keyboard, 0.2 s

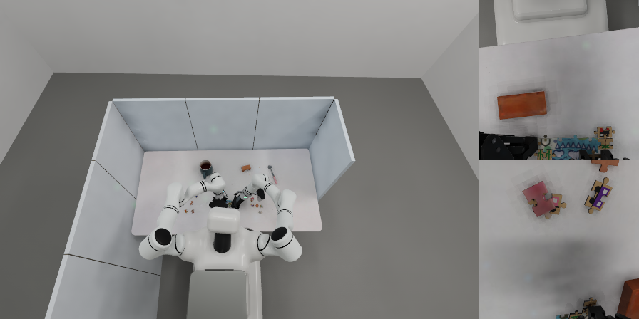R -17 1418 471, -47 86 -17, 5 -17 -98, 0. L -92 1395 487, 0 100 0, -100 0 8, 19. Camera 1430, 2 87 50, 100 -2 0

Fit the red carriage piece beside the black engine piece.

L> a1 f7 s13 q1 x5
